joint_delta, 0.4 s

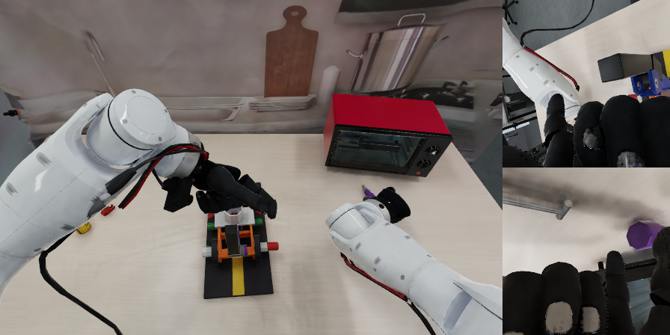R joints -54 -63 29 -52 35 54 -65, 574 -379 31, 75 7 -65, -10 100 0, 35, tips -11 -131 195, -3 -180 191, -4 -127 90, 6 -125 86, 10 -127 69. L joints 42 -55 -45 -108 -2 44 -67, 336 -19 314, -73 -66 -20, 45 -25 -86, 60, tips -47 121 192, -38 192 188, -11 134 94, -1 132 79, 10 126 67. Camera 93 -15 699, 68 1 -73, 0 -100 -2

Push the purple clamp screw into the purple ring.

R528462483580491475528503t500500500i500500500m500500500l500500500 L500500500500500500500502t501499500i500500500m500500500
